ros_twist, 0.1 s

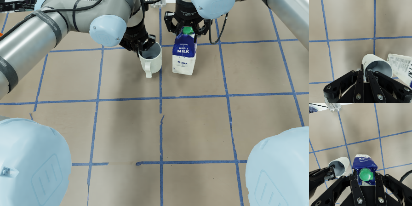R 674 -94 187, 0 0 -100, -18 -98 0, 52. L 683 66 104, 0 -3 -100, -6 -100 3, 7. Camera 181 -31 782, 41 6 -91, 0 -100 -7

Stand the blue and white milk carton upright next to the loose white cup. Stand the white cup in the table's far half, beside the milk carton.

right_twist: {linear: {x: 0.002, y: 0.000, z: 0.004}, angular: {x: 0.00, y: 0.00, z: 0.00}}
right_gripper: {position: 0.013}
left_twist: {linear: {x: -0.001, y: -0.008, z: 0.000}, angular: {x: 0.00, y: 0.00, z: 0.00}}
left_gripper: {position: 0.000}
